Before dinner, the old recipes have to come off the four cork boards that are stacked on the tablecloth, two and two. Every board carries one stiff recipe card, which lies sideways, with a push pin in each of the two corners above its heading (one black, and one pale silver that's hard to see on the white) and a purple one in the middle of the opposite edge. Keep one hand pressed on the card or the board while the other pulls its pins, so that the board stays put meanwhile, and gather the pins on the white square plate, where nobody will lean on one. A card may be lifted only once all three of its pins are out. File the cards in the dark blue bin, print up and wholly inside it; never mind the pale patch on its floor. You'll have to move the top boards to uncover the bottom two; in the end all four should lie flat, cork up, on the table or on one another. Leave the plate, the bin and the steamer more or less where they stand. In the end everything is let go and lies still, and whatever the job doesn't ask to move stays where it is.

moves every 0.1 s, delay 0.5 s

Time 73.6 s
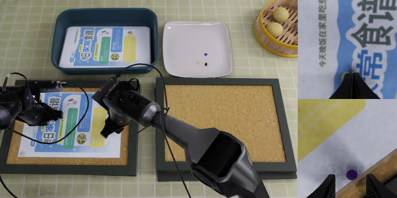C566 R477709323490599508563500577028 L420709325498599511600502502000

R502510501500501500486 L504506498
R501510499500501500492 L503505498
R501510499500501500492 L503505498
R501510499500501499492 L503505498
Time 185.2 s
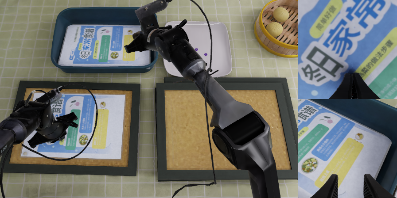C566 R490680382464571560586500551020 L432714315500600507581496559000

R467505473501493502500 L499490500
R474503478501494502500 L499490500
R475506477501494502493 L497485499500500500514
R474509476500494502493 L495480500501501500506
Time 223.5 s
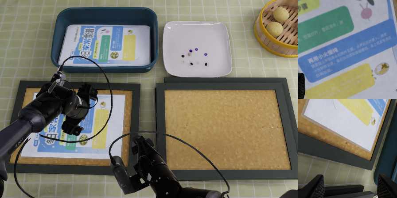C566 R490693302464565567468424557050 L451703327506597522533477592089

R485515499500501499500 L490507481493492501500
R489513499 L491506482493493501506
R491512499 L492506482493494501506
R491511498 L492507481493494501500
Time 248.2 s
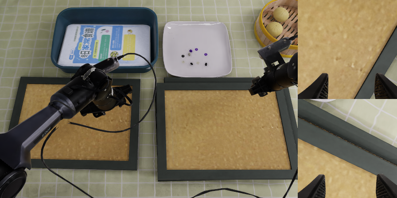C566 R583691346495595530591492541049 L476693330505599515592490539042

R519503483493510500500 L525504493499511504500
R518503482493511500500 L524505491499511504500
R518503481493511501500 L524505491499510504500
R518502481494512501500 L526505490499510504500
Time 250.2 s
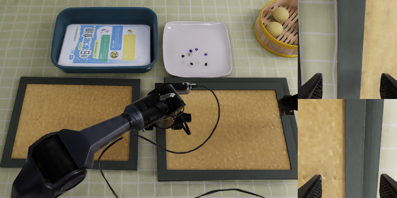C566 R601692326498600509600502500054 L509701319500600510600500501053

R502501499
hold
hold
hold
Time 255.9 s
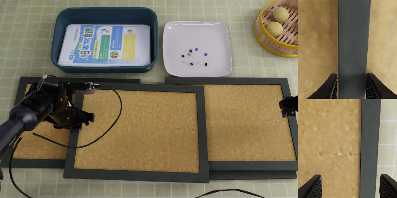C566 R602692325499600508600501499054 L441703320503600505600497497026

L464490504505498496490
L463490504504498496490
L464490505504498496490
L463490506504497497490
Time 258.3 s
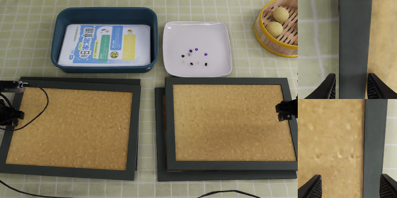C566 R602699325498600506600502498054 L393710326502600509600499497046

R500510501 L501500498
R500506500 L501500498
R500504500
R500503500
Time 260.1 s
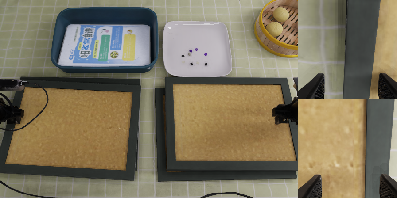C566 R603705324499600506600501497054 L392710326501600510600499498049

R509498503
R509498503
R506498503
R503498502
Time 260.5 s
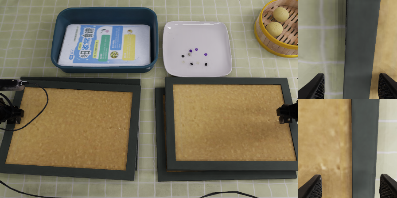C566 R606705325499600507600501498054 L392710326501600510600499498049

R500498501
R500498501
R500498501
R500498500
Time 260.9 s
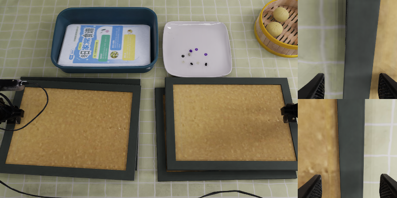C566 R609706326500600508600500498054 L392710326501600510600499498049

hold
hold
hold
hold
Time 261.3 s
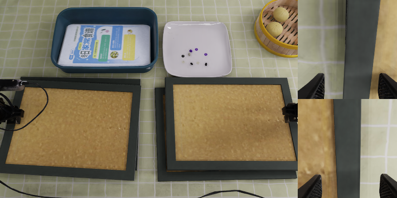C566 R610705326500600507600500499054 L392710326501600510600499498049

R499503500
R499507500500499501500
R499510500
R499512499
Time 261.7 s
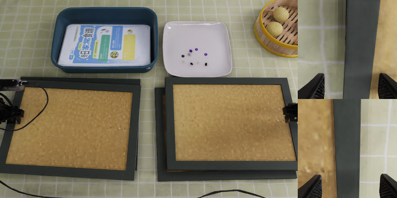C566 R610705326499600507600501499054 L392710326501600510600499498049

R499511498
R500511499
R500511500
R500510500
R500510499
R499509499
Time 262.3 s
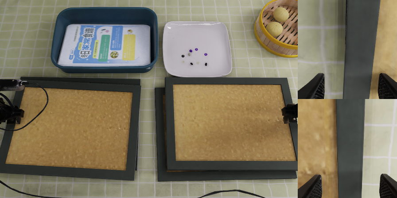C566 R609707326498600506600502500054 L392710326501600510600499498049

R499508499501500499460
R500506499501500499460
R500506499501500500460
R500506498500500499476
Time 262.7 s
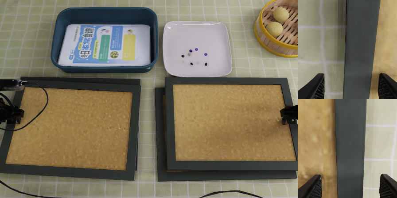C566 R609710326498600506600502500054 L392710326501600510600499498049

R500506498500500499476
R500506498500500499476
R500506498
R500506498
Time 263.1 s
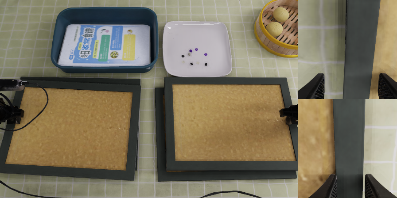C566 R609710326497600507600503499026 L392710326501600510600499498049

R500506498
R500506498
R500506498
R500506498
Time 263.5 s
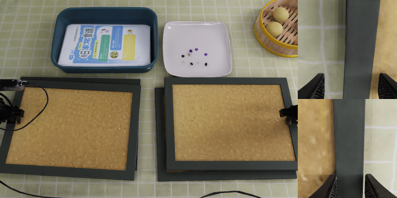C566 R609710326497600507600503499026 L392710326501600510600499498049

R500506498
R500506498
R500499499500500502490
R499492499500500505490
R496483499499500507490
R493473500500500507490
R477473498500500506490
R462476497501501505490
R461480497501502503490
R455486494501502503490
R453490492500503503490
R452491493501503503490
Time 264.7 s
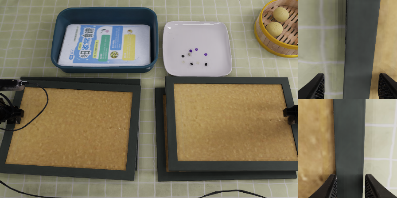C566 R609707325493600506600507500026 L392710326501600510600499498049

R451491495502503502490
R452491496503503501490
R453491496503503501490
R454491496503503501490
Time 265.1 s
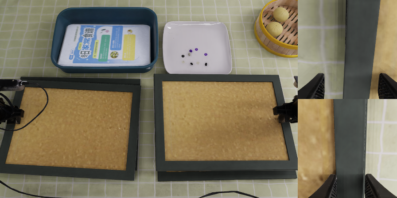C566 R597704324492600506600508501026 L392710326501600510600499498049

R454491497503503501490
R455491497503504501490
R454491497503504502490 L500494500
R453491498504504502490 L500488500
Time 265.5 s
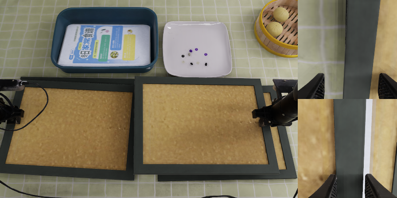C566 R582703322491600504600509501026 L392710326501600510600499498049

R454491499504503502490 L500483500
R453491499504503502490 L505477501
R453490500504503502490 L509474501
R453490501504503502490 L513473501
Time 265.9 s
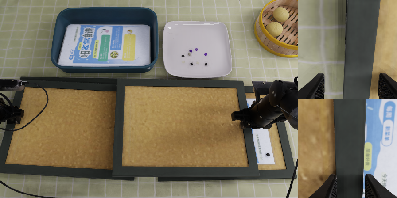C566 R568703320492600503600508500026 L392710326501600510600499498049

R453490503505503502490 L521473497503498501492
R453490505505503502490 L528473494503497501492
R453490506505503503490 L533474490503496501495
R464490507505503503490 L525482491502496500500
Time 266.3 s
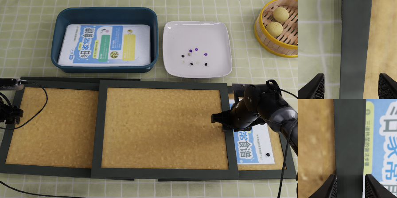C566 R554703318493600502600507499026 L394705325502600509600499497049

R463489507505503504490 L524484488502496500492
R459489507504502504490 L527483485502496500492
R453488507504502504490 L532480481502496501500
R462488506504502504490 L524484485502496501500
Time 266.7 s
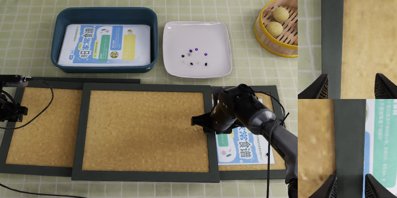C566 R541704316495600503600505498026 L403697323500599512600500498042

R461488505504502503490 L519487486502496500495
R457487505504502503490 L517489485502496500495
R452487505504503504490 L519488484503497500500
R448486504504503504490 L513491489502497500500
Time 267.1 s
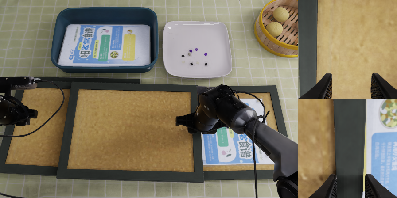C566 R531704317495600503600505498026 L412692318500599514600500501035

R447486504504503505490 L506495495
R448486504505502505490 L501497499
R448486503504502505490 L499498501
R450485503504502505490 L499498501
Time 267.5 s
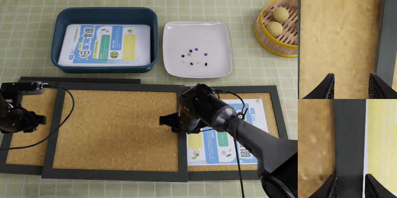C566 R520705317497600503600503497026 L418688312499599516600500503031

R454485503504502504490 L499498501
R463485503504502504490 L500498501
R469487504504501504490 L500498501
R474490504504501503490
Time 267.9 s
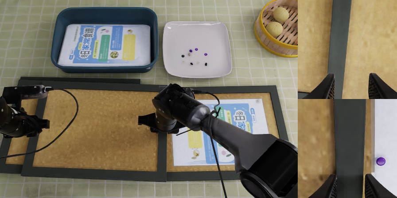C566 R506705317497600504600503496026 L420687310500599516600500504031

R477491504503501503490
R480491503503501503490
R483491502503501502490
R486491502502501502490
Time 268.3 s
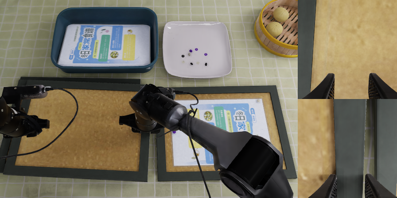C566 R496705317498600504600503495026 L420687310499599516600500505031

R490493502502501500490
R493496502502500499490
R494498501502501498490
R495499501503501498490
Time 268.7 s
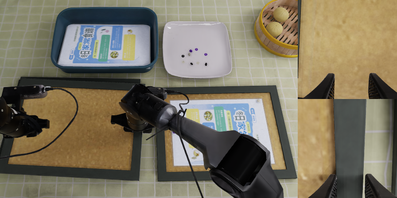C566 R490706318498600505600502495026 L420687310499599516600500505031

R496498501502501498490
R498498500
R499498500501501499526
R499498500501501499526
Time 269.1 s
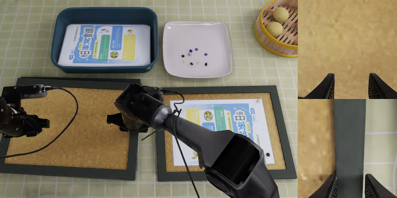C566 R488706319498600506600502495026 L420687311499599516600500505031

R499498500501501499521
R500498499
hold
hold
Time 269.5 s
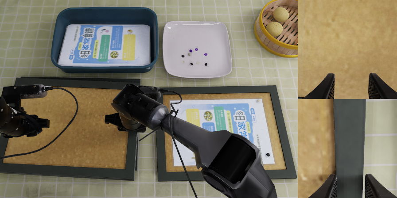C566 R487706319499600507600501495029 L420686311499599516600500505031

hold
hold
hold
hold
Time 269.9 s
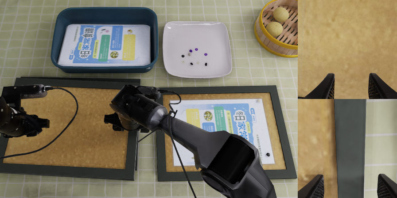C566 R487706319500600507600500494050 L420686311499599516600500505031

hold
L509501509501507501500
L518502518503514501500
R500491500501500501500 L527504526504520502495
R500482500502500502500 L531506531505523502495
R500484500 L522505523504517502500
R507483506 L524506522504517502500
R515483511502501502500 L528506523504519502500
R514486510 L524506520504516501500
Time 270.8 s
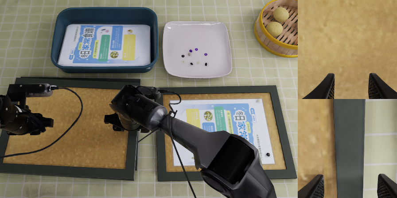C566 R487706319500600507600500494050 L425686314500598518600501494029

R524492514 L523506518504515501500
R533499517500501499500 L524506516504514501500
R540502520 L529506517504516501500
R529502516 L521505513503512501500
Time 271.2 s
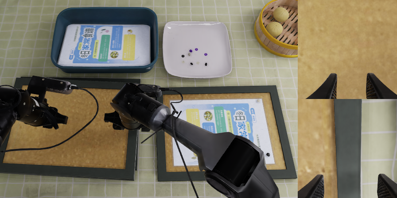C566 R488701319498600509600502494050 L434688320503598522597503474027

R529501515500501501500 L522505512503512501493
R532501515 L525506512504513501493
R537501516501501501500 L530506514505515501500
R528501513 L522505511504511500500
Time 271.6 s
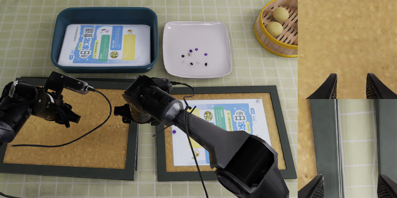C566 R498699323500600509600501492050 L442689324506597524591505459027

R528502511501501502495 L524505510504512500500
R533502510501501502494 L528506510504513501500
R539502510500501502500 L534507510504515501500
R529502508 L525506509503511500500
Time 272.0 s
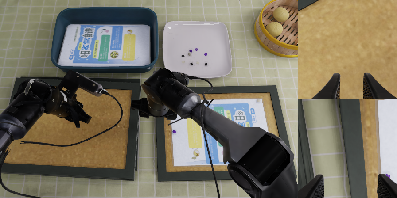C566 R509699328501600508600500490050 L450690327509596526585507447020

R529502506501502501500 L525506507504512500500
R533503504 L529506506504513500500
R539503504501502501500 L536507506505516500500
R530503504 L527506506504512500500
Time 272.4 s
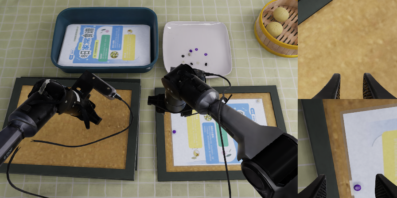C566 R520699330501600508599500488045 L458691329512595528577509436020

R530503502 L527506504504512500494
R534504500501501502500 L530507503504513500494
R540504498501502502500 L537507502504515500500
R530503499 L528506502504511500500
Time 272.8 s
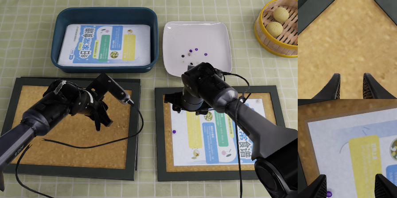C566 R531700331501600508599500486045 L467692329516594529567512427020

R529504497501502501494 L529506501504511500500
R532505494501502501494 L532507499504513500500
R538506491 L538508498505515500500
R528505494 L528507499504512500500
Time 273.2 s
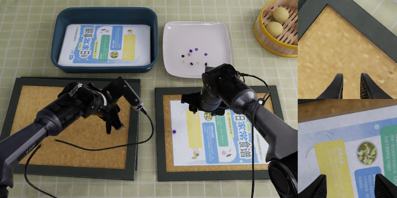C566 R543700330501600507599500484045 L477694329520593530556514419015

R527505492502502502500 L529507497504512499495
R530506489502503502500 L532507495505513499495
R536507485502503501500 L539508493505515499500
R527505490 L530506495504511499500
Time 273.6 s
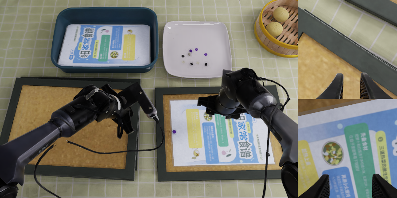C566 R554701327502600507598499481039 L486695328524592530545517412015

R526506488501502501500 L530506494504512499500
R528507484 L532507491505513499500
R533508479502503501500 L539508488505515499500
R524506485 L529507492504511499500
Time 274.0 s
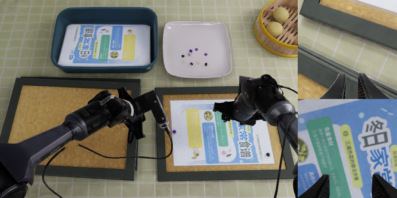C566 R564703323502600507598500479039 L496697325528591530532520408011

R522507483502502500494 L529507490504512499500
R524508479502502500494 L532507487505513499500
R529510473502503500500 L539509483505516498500
R520508481 L529507488504512498500
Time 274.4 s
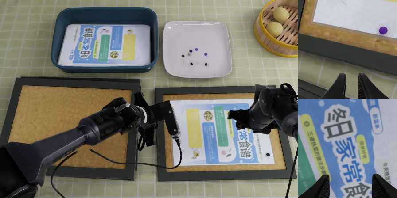C566 R574704316502600507597500476039 L506699321533590529519524405011

R515507485502502501500 L529507486504511498500
R512507485 L532507483504512498500
R514508482502503501500 L538508477505514498500
R510506487 L528507484504511498500
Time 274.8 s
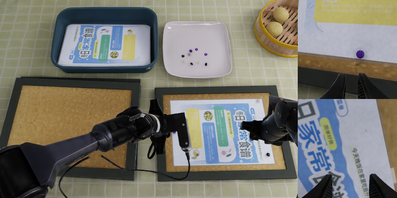C566 R582706308503600507596499474034 L515701316537589527506527404011

R505503495 L527507482504511498495
L529508480504512498495
R500501501 L534509474505515497500
R500502501 L527507480504512498500
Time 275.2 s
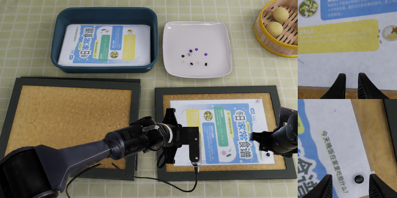C566 R587708302502600507596500472034 L525703309542587525494530405011

R500502501 L526507479504512498496
R500501501 L525507479504511497500
R500501501 L525508478504511497500
L521507482503509498500
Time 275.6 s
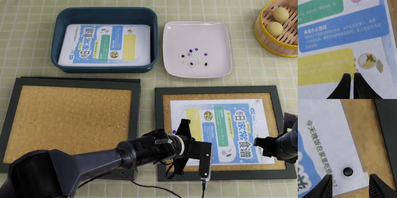C566 R588709300503600507596500471034 L533705302546586522482534408002

L515511490502506498500
L510514496502503498500
L508516498
L504515498
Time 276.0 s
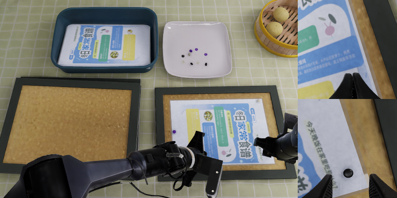C566 R588709301502600509596501470034 L540707294550584519471537412000

L500515498
L499514499
L498514499
L497514499
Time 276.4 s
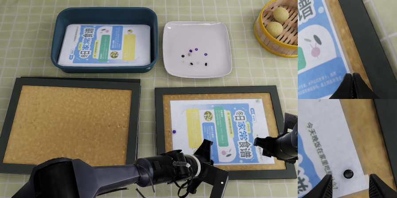C566 R588709301502600509596501470034 L544709291552583518467540414000

L497513498
L498511499
L497510499
L497510499
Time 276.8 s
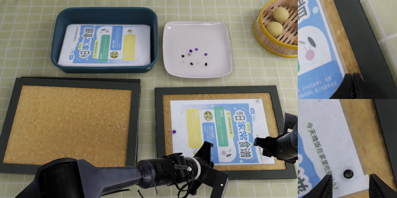C566 R588709301502600509596501470034 L544712291553583519467540415000

L497510499
L497510499
L497510499
L496509499
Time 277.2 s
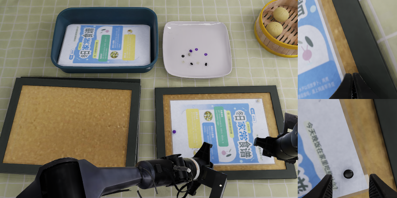C566 R588709301502600509596501470034 L544713291554582519468541415000

L496509499
L496509499
L495509499499500503500
L495508499
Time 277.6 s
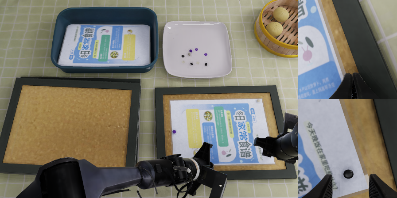C566 R588709301502600509596501470034 L544713291555582519468541415000

R499503499 L496508499
R498506499 L496508499
R497509499 L496508499
R498511499 L496507499
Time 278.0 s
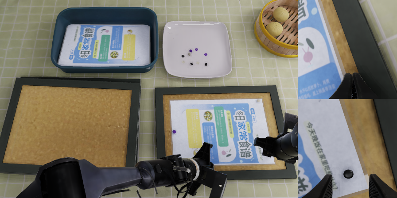C566 R588709301502600509596501470034 L545713291555581519468542415000

R498509499 L496508499
R498509500 L496508499
R499509501 L496508499
R499508501 L496508499
R498507500 L496507499
R498506500 L496508499
